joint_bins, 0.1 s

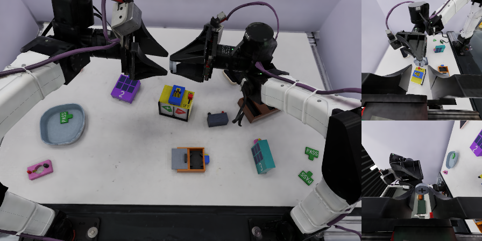R joints 20 105 69 35 -61 89, 360 6 270, 15 99 0, 0 0 -100, 39. L joints -17 95 79 -7 69 25, 356 37 280, 4 -99 -15, -100 -3 -6, 49. Camera -2 8 698, 44 -3 -90, 0 -100 3

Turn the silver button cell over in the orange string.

128 128 128 128 128 128 0 126 129 128 131 126 126 132
